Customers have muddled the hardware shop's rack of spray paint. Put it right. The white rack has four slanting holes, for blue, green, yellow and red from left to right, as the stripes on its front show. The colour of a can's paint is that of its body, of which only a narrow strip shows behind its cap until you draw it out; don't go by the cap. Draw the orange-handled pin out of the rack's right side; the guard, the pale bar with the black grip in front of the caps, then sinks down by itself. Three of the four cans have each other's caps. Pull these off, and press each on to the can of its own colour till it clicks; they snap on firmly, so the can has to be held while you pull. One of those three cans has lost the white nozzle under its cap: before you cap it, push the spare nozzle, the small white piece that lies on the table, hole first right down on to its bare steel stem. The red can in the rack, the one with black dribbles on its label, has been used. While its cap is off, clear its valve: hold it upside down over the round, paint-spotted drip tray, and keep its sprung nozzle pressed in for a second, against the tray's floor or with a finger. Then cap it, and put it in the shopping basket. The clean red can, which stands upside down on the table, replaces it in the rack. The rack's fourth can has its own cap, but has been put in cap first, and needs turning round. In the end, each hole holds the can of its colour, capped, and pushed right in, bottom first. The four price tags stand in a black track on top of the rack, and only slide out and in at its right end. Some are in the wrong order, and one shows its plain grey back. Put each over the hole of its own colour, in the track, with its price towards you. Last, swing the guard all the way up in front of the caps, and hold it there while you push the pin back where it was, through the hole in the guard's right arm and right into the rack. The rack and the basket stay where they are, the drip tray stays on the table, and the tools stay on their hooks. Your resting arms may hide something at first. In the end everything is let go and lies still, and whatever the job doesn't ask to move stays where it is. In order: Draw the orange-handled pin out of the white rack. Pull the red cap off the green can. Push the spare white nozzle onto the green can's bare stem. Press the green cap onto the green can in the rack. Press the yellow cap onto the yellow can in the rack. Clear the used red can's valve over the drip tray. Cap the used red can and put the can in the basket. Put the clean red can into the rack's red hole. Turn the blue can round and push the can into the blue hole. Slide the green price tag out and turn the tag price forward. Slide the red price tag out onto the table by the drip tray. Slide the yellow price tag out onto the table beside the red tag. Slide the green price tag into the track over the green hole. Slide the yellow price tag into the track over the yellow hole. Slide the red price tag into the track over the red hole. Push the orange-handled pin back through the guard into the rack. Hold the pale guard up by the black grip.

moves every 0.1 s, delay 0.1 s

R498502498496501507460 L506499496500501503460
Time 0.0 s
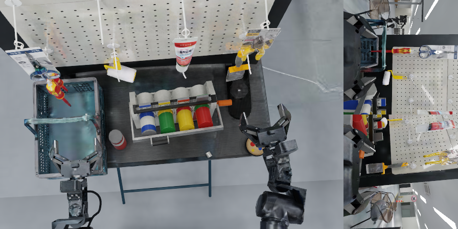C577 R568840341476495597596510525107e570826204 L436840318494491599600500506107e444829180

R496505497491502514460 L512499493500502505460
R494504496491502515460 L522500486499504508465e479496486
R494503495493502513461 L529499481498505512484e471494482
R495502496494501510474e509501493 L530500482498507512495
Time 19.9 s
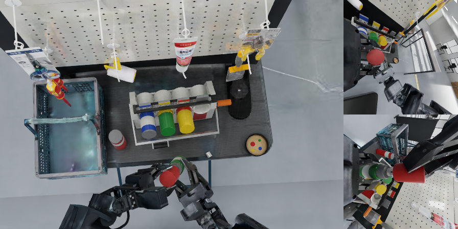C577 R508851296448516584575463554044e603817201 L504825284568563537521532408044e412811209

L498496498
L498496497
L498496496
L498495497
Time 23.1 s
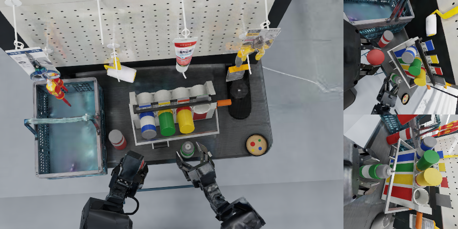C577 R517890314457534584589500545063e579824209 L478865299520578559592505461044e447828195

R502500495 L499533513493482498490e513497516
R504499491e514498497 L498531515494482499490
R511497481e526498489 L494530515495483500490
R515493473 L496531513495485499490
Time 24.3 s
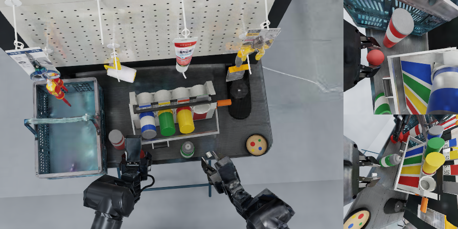C577 R535886307460561569587500550032e603815208 L477894308501585552600500498055e449824208

R502499509497500498500 Le487498504
R500499503 L495501501
R500502499 L499494499
R501503499 L500487497
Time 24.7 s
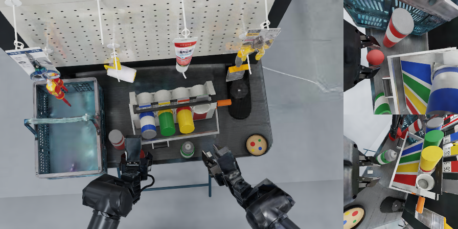C577 R535885311461564567586500550032e602813213 L477894308502585552600499498057e446824209

R501503499 L499481497
R501503499 L499481496e487499499
R500502499 L499482497e485498501
R500502499 L496486498
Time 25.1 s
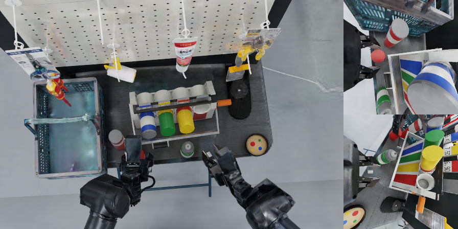C577 R535885311462564567586500550032e602813213 L478887306502585552600499498057e444824208

R500502499 L499488499
R500502499 L499492499
R500502499 L499494498e490497502
L500494498e487497503
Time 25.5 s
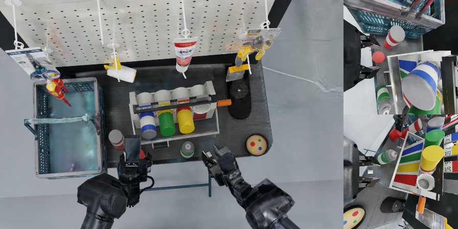C577 R535886311461564566586500550032e602813213 L477883306502585552600499498057e442823208

R501502499 L497493500
L499492500
L500494499
L499497499
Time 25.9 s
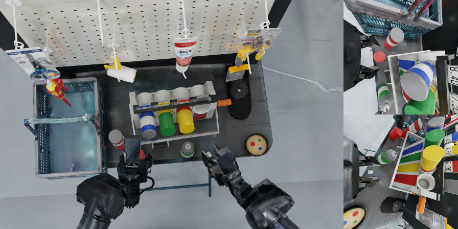C577 R535886311462564566587500550032e602813213 L477880305502585552600499498057e439823209

Le494498501
Le494498502
L498501501
hold
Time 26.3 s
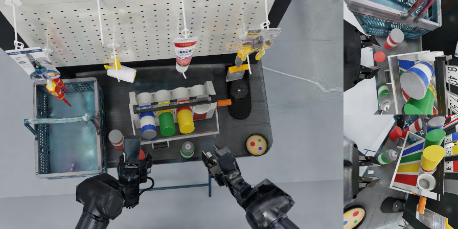C577 R535886311462564566587500550032e602813213 L477879305502585552600499498057e438822209

hold
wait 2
R500500500508485485500 L504494500504506505507
R500500500517471470500 L509489500508512509507
R500495503521466466500 L514486499510515510505
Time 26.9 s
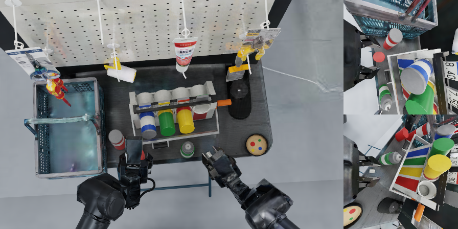C577 R535887310462565566577483562032e603812214 L478878305501583555600504493061e437822209

R500493505521466466500 L514486499510514511500
R501494505520466466500 L514486499509514511500
R500494505520466466500 L515486499509515510500e485492508
R500494505521467466500 L513485500509515510500e484491509
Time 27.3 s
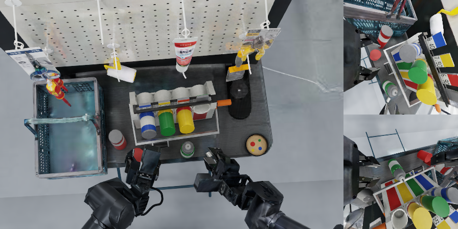C577 R535887309461565565518436575032e606805222 L484873305501575566594521474063e432820210

R499494504521466465500 L512485500510515511500
R499495504521466465500 L513485500510514511500
R500495505521466466500e499485516 L514487499509514510500
R501496505520467466500e498485515 L514486499509515510500
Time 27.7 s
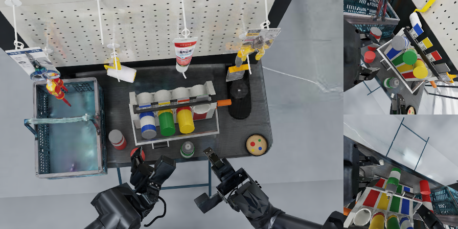C577 R535887309462565566449426543032e607798230 L488867305505566575583540460063e427816213

R500497504520467465500 L513485499510515511500
R499496504520466465500 L514485499510515511500
R499495506520466466500 L515486499509514510500
R499495507521466466500 L513486501509514510500
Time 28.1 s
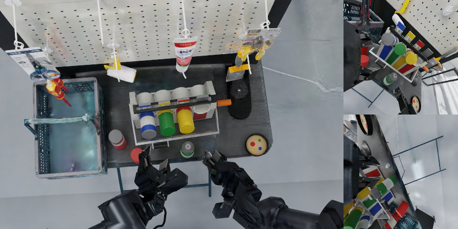C577 R535887309462565566409460487032e605792236 L494861305512556582566557451063e423812218

R499495506521466466500 L512486502509515511500
R498495505512481481500 L511486506510515511500
R498494506504495495500 L511486508510514510500
R498497503 L509487510509514511500
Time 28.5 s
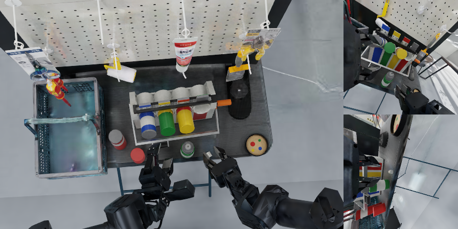C577 R536886310462564566413499450032e602786242 L499856307521547585546572448063e420806224

L508486511509514511500
L506487511509513510500
L505490509508511508500
L504492508506508507500
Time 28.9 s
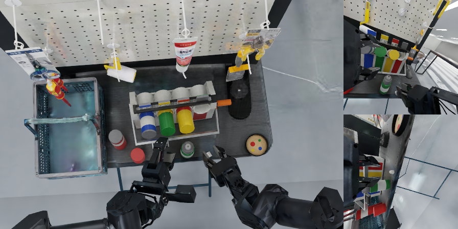C577 R535886310462564566413500450032e601785243 L503851310532540586525584451063e418799230

L501496505503504504500
L502496504503504503500
L503496503503505504500
L503495505504506504500
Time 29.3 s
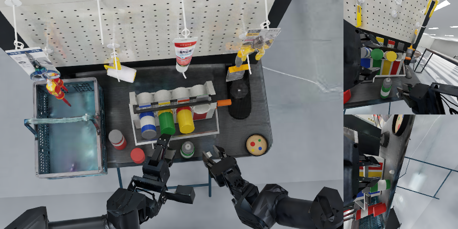C577 R535886311461564566414500450032e601785243 L504849312536538585517587454063e417795232

L503494505504506504500
L501496505504505505500
L501497503503503503500
hold
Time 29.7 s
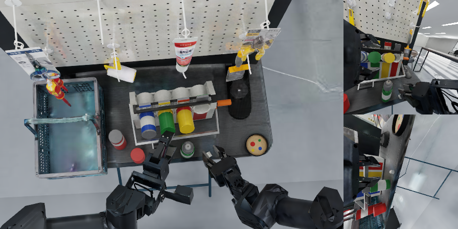C577 R535886311461564566414500450032e601785243 L505847314540536584507591458063e417792234

hold
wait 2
R500503500 L500501503
R500507500500501500500 L499502505
R500516499499502500500 L497506511
